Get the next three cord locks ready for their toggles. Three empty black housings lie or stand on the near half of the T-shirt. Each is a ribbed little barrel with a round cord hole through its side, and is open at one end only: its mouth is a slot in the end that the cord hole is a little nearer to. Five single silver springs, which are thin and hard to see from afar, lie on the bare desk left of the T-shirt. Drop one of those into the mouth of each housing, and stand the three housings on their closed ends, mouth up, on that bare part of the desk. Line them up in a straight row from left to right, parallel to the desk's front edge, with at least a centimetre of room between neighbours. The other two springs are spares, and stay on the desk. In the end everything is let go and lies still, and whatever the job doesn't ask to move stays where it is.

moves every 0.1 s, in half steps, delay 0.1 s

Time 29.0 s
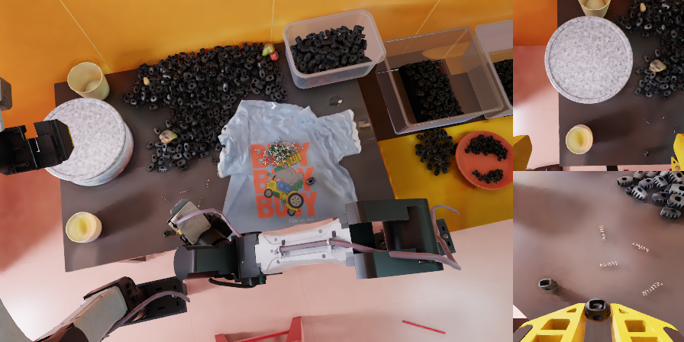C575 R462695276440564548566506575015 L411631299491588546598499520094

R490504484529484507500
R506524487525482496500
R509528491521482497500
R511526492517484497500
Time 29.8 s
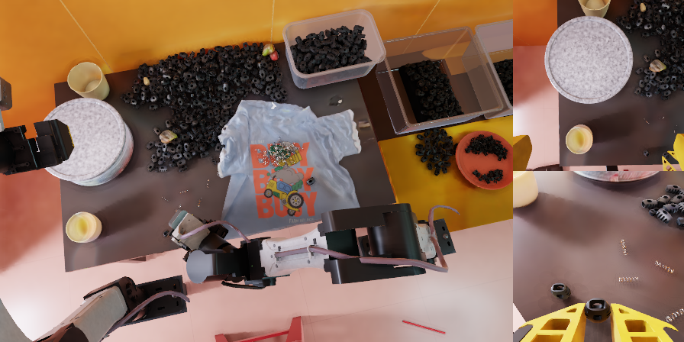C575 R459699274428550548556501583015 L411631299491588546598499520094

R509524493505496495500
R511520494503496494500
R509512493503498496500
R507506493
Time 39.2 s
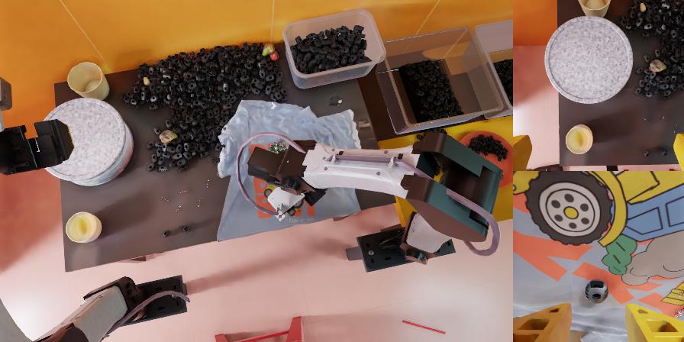C575 R534703303527594522434501575035 L411631299491588546598499520094

R504520499
R504518499
R504512499
R502506500
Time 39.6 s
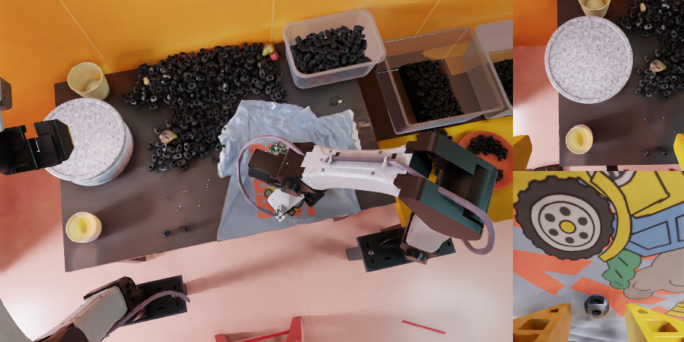C575 R534706303527594522434501575035 L411631299491588546598499520094

R502504500
hold
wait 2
R500502500498502500476
R500502500498502500476
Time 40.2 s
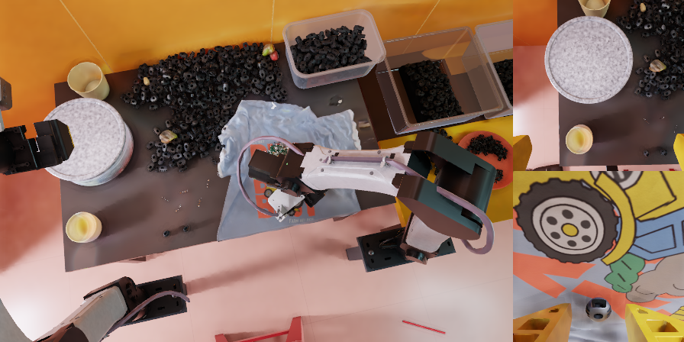C575 R535706302528594522434502575028 L411631299491588546598499520094

R500500500500502500488
hold
hold
hold
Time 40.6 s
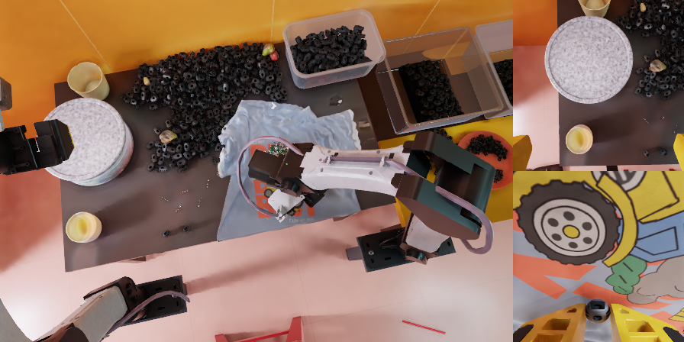C575 R535706302528594521434502575015 L411631299491588546598499520094

R500478502500502500506
R500456502
R491438503494502513500
R474422508489504531500
R453430501481506542500
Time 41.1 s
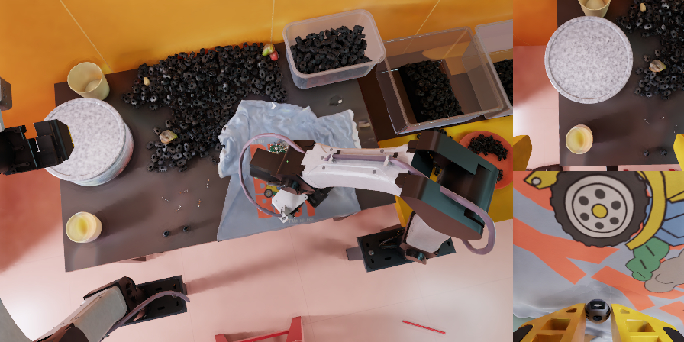C575 R537703301530594517436507576015 L411631299491588546598499520094

R435450490476504547500
R417470473470504546500
R407476463470504548500
R419474475480504539500
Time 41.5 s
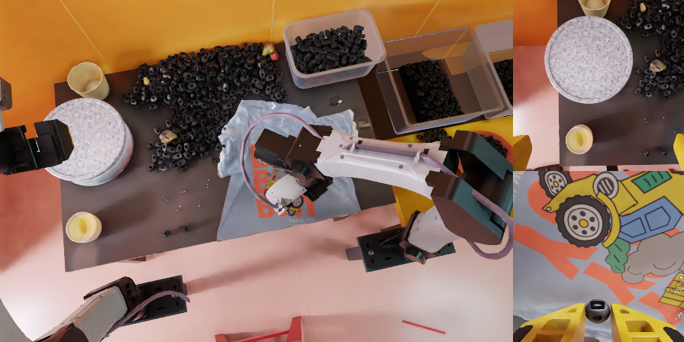C575 R530698299513599504438505579015 L411631299491588546598499520094

R420476471478504537500
R412480466476506539500
R423480473480506533500
R422482467477508533500
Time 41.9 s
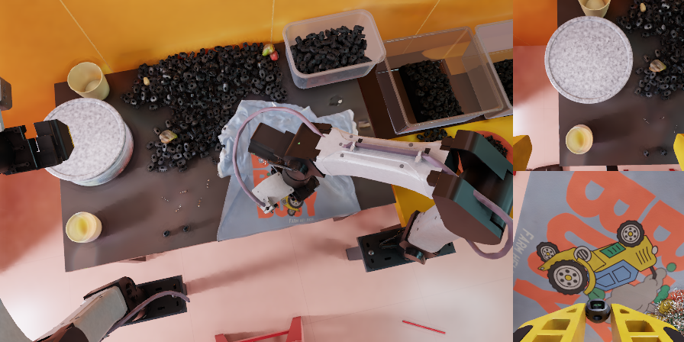C575 R520697296495600493440502580015 L411631299491588546598499520094

R413482462474508536500
R425482466479506531500
R423480459475506530500
R414480458474506536500
